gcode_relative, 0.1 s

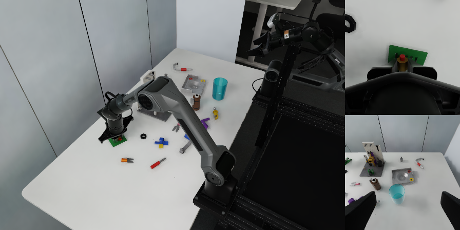R 111 -298 295, 85 5 -52, 6 -100 0, 100. L 473 238 25, 23 -19 -96, 25 96 -13, 18. Camera -106 758 851, 37 -63 -69, -86 -51 0

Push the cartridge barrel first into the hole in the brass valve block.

T2 G91 G1 X0.0 Y0.0 Z0.0 A0.0 B0.0 C0.0 S0.0
